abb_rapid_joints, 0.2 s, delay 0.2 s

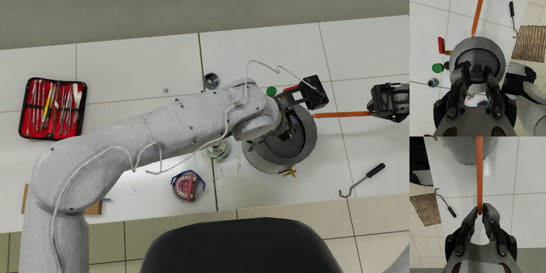R joints 38 -53 -104 -54 -58 -46 -70, 432 -471 160, 2 49 -87, 100 -4 0, 10. L joints -21 -96 20 -72 -20 -5 -39, 406 -224 217, 10 -56 -83, -97 -23 4, 25. Camera 188 6 993, 26 -3 -97, -10 -100 0
T_ROB_R: MoveAbsJ [38.3,-52.6,-104.3,-53.7,-58.0,-46.3,-70.1], vmax, fine, tool0;
T_ROB_R: g_MoveTo 10.4;
T_ROB_L: MoveAbsJ [-21.3,-96.0,19.6,-72.0,-19.6,-5.0,-39.0], vmax, fine, tool0;
T_ROB_L: g_MoveTo 24.7;

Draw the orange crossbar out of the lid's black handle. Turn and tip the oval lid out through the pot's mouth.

T_ROB_R: MoveAbsJ [48.1,-47.3,-109.2,-69.3,-37.1,-46.2,-46.4], vmax, fine, tool0;
T_ROB_R: g_MoveTo 0.0;
T_ROB_L: MoveAbsJ [-12.6,-88.8,17.6,-72.8,-24.3,-3.3,-34.4], vmax, fine, tool0;
T_ROB_L: g_MoveTo 0.0;
